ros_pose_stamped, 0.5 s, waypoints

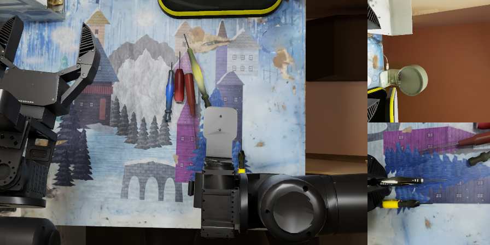R 191 0 32, -6 1 -100, -11 -99 0, 14. L 476 211 224, 95 -20 -26, -20 -98 1, 94. Camera 305 -17 853, 0 9 -100, -9 -99 -9
right_pose: {position: {x: 0.1910, y: -0.0005, z: 0.0318}, orientation: {x: -0.998, y: 0.055, z: 0.028, w: 0.002}}
right_gripper: {position: 0.0136}
left_pose: {position: {x: 0.4760, y: 0.2107, z: 0.2244}, orientation: {x: 0.789, y: -0.076, z: 0.606, w: 0.067}}
left_gripper: {position: 0.0944}

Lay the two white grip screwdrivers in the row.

right_pose: {position: {x: 0.1892, y: 0.0007, z: 0.0226}, orientation: {x: -0.998, y: 0.055, z: 0.027, w: -0.001}}
right_gripper: {position: 0.0286}
